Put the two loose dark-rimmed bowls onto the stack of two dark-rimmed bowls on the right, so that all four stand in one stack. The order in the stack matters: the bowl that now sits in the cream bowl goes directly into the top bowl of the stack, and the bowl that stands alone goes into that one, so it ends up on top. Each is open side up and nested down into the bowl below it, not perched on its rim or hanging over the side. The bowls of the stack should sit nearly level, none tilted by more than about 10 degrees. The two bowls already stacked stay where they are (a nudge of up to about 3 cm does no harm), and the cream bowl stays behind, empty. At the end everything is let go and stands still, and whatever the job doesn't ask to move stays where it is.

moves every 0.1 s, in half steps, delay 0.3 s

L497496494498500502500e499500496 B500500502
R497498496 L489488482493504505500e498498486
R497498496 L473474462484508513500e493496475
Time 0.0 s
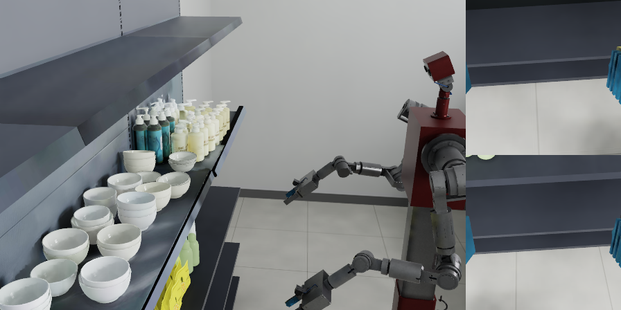C520 R561754786427567513520502598075e680715770 L544771600429569513519500598075e661718573 E500526

L459458442477512520500e491492459
R497500496 L448438428470516526500e487488448
R497500496 L438418418461520531500e482484436
L432398415453522535500e479476427
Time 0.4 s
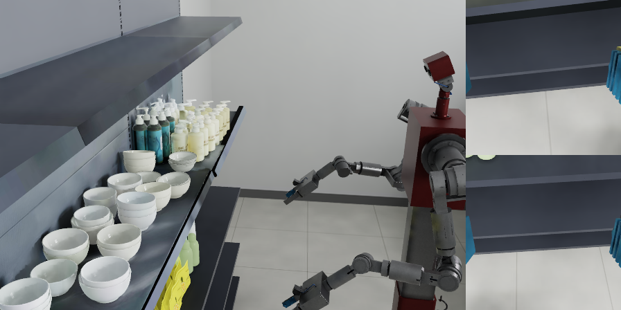C520 R561754786427567513520502598074e680715770 L540767594424564511521509597075e660717569 E500526

L430376417448526540500e475468419
L432354425443530543500e473460416
L436336438435534544500e470450412
L446320459429538545500e467438408
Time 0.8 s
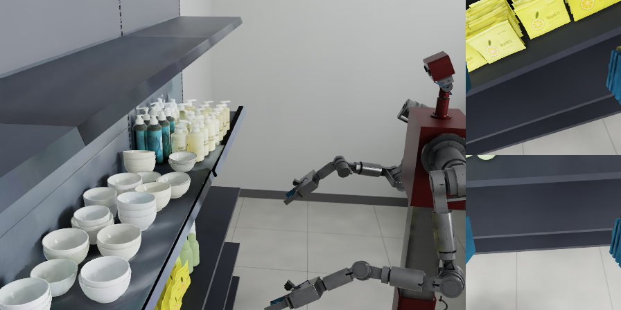C520 R561754786427567513520502598074e680715770 L526748577412547506528542586075e656713556 E500526

L458312481425540548500e465426409
L472310505419544549500e466414413
L492318532413546548500e465404419
L508330555411548547500e465394427
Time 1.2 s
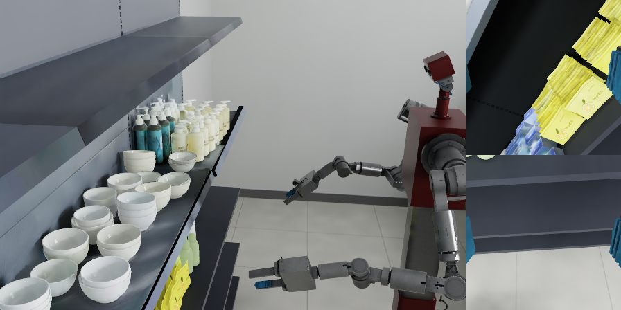C520 R561754786427567513520502598074e680715770 L514711566403519515524585546075e650702537 E500526

L526352575405550546500e466382435
L543376584404550544500e470374444
L557406591407552539500e472368456
L567436590403552540500e474366470
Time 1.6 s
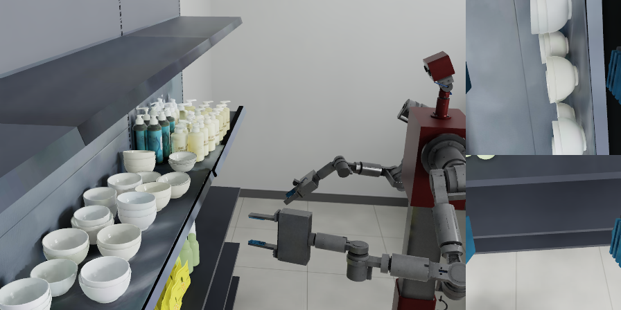C520 R561754786427567513520502598074e680715770 L513674574409503542494598480075e643681521 E500526

L574462582403552536500e479364483
L577486567402550532500e483364497
L578504547404550529500e487368508
L577526533407548523500e489376518
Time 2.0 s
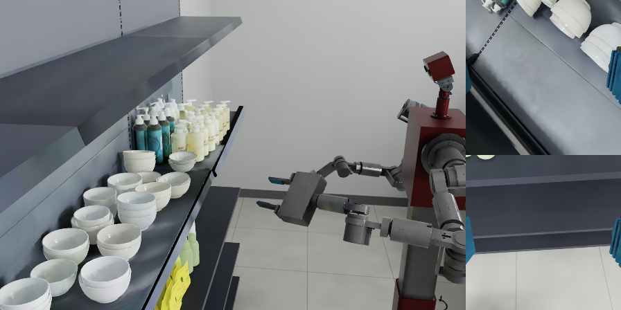C520 R561754786427567513520502598074e680715770 L525655592428518568452557434075e637654513 E500526

L570526508410544520500e495380527
L565526490413542516500e498388537
L557526478419540513500e500398543
L549522467424536509500e504410544
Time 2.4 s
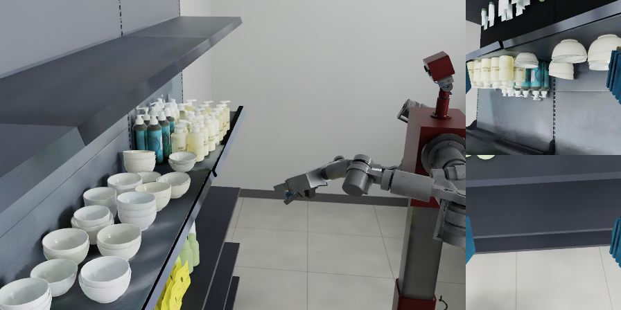C520 R561754786427567513520502598074e680715770 L542656601446554565421496438075e634627515 E500526

L544514460430530506500e504420546
L537508459438526505500e506430546
L529502460445522502500e508442543
L524498463453518500500e505452538
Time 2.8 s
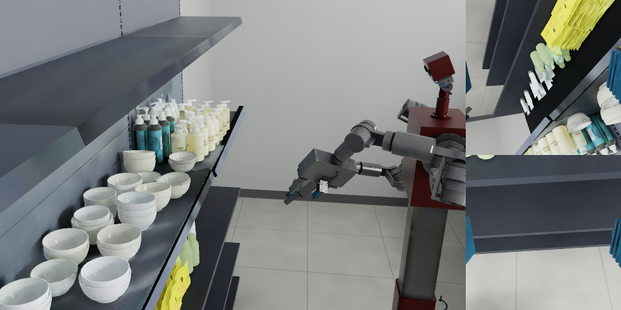C520 R561754786427567513520502598074e680715770 L553661596456581539411463475075e635606523 E500526

L519498468464514500500e505464530
L514498475476510500500e506476521
L508498486486506501500e504486511
L501500496494502499500e499494506
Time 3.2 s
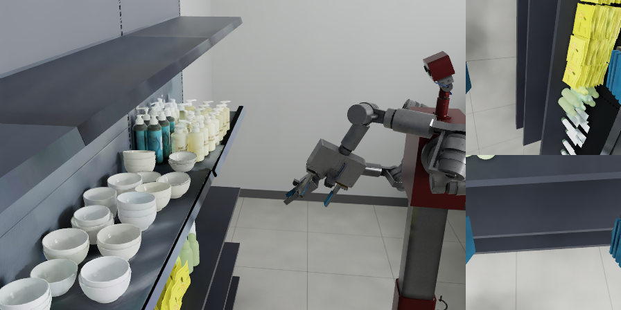C520 R561754786427567513520502598074e680715770 L559661588458590513410457504075e636595532 E500526

hold
hold
hold
hold
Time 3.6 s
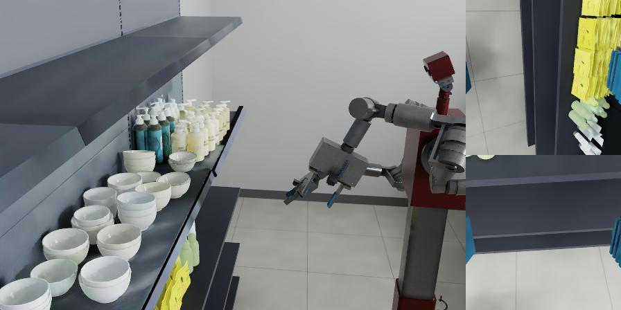C520 R561754786427567513520502598074e680715770 L561660586458591506410458510075e636592534 E500526

B505499498
B509497497
B514495496
B517494496
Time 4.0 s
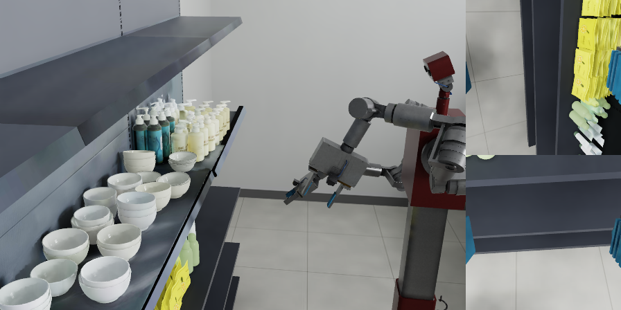C520 R561754786427567513520502598074e680715770 L561660585458591506410458511075e636592535 E500526

B517494496
B517494496
B517494496
B517494496
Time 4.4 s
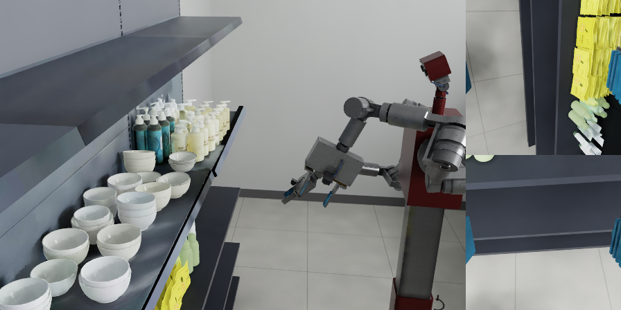C520 R558754788427567513520502598074e677715772 L557660587458591506410458511075e633592536 E500526

B517494496
B517494496
B517494495
B517493495
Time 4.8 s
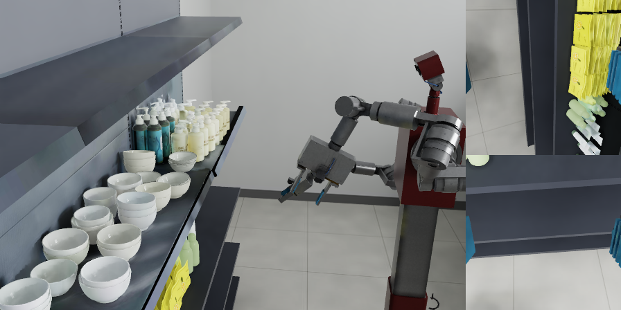C520 R555754791427567514521502598074e674715774 L552660591458591506410458512075e627592539 E500526

B517493496
B517493496
B518494496
B518494495
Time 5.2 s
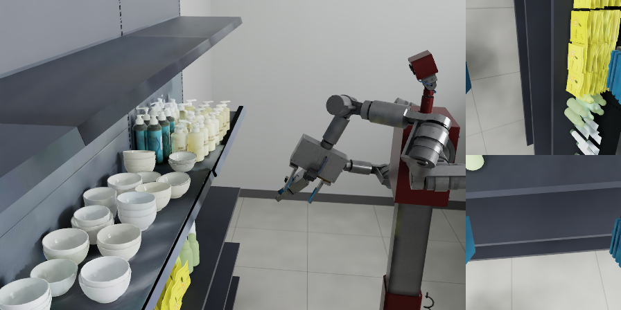C520 R552754795427567515522502598074e670715776 L547660594458591506410458513075e622592542 E500526

B518494495
B517494496
B517494496
B517494496
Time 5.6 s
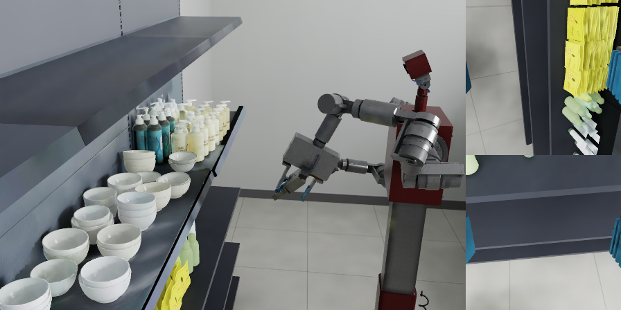C520 R548754798427567515522502597074e667715779 L542660598458591507410458514075e616592545 E500526

B517494495
B517494495
B517494496
B517494496
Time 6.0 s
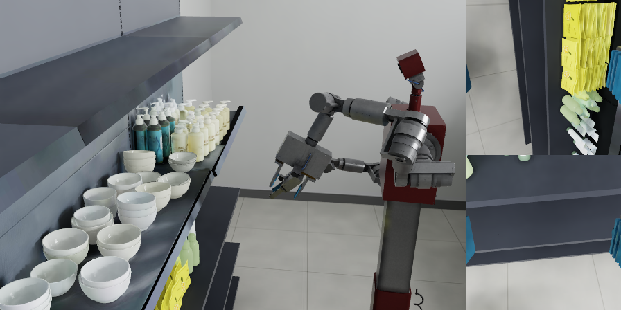C520 R545754801427567516523502597074e663715781 L537660601458591507410458514075e611592548 E500526

B517493496
B517493496
B517493495
B517494495
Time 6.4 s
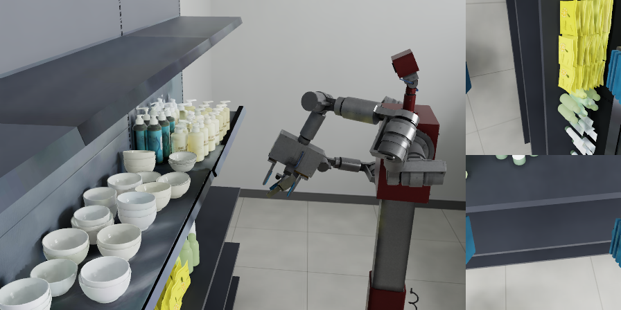C520 R542754805428567517524502597074e660715784 L532660605459591507411458515075e605592550 E500526

B517494496
B517494495
B518494496
B518494496
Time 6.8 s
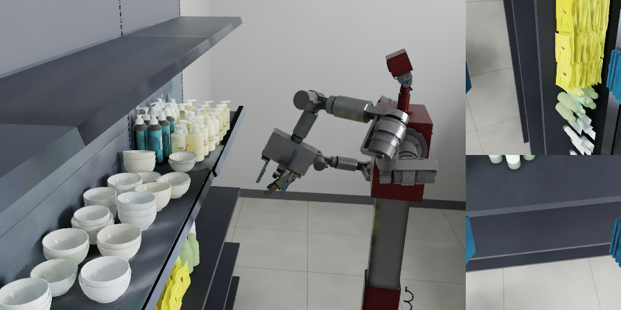C520 R539754809428567517525502597074e657715786 L528660609459591508411458516075e600592554 E500526

B518494496
B517494495
B517494495
B517494496
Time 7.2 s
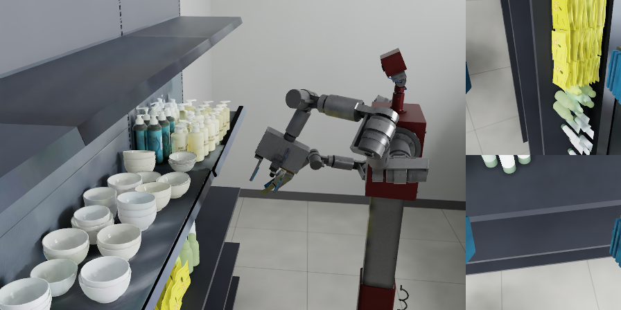C520 R535754812428567518526502597074e653715789 L523660612459591508411458517075e595592557 E500526

B517494496
B517493496
B517493495
B517493495
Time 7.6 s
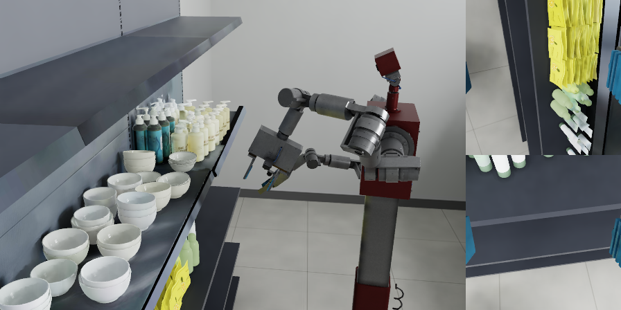C520 R532754816428567518527502596074e650715791 L518660616459591509411458517075e589592560 E500526

B517494496
B517494495
B517494496
B517494496
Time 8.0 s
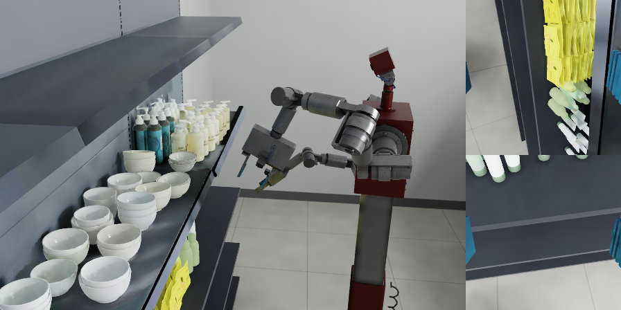C520 R529754820428567519528502596074e647715794 L513660620459591509411458518075e584592563 E500526

B518494495
B518494495
B518494496
B517494496
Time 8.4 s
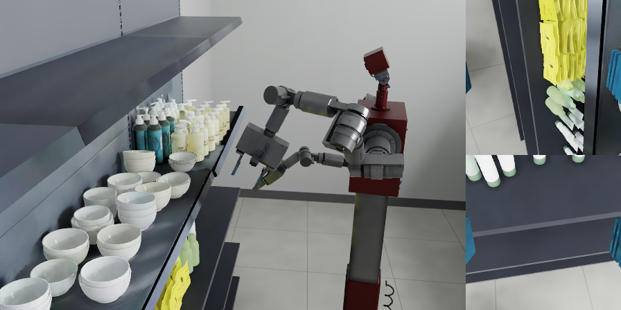C520 R526754823428567520528502596074e643715797 L508660624459591509411458519075e579592566 E500526

B517494496
B517494496
B517494495
B517494495
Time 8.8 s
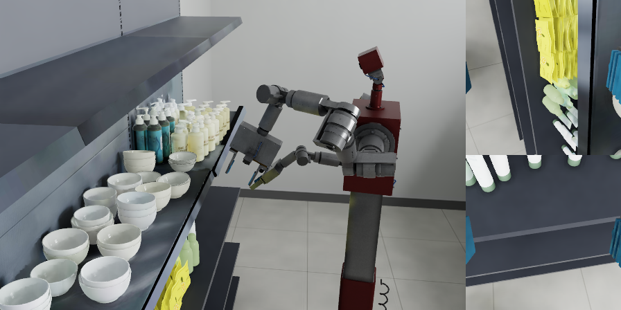C520 R523754827429567520529502596074e640715799 L503660628459591510411458520075e573592569 E500526

B517493496
B517493496
B517493496
B517494495
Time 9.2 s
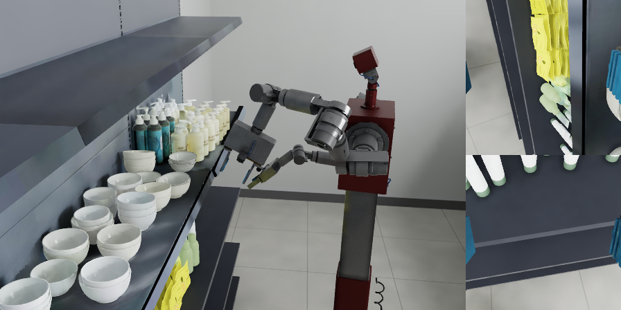C520 R520754831429567521530502595074e637715802 L499660632459591510412458521075e568592573 E500526

B517494495
B518494496
B518494496
B518494496
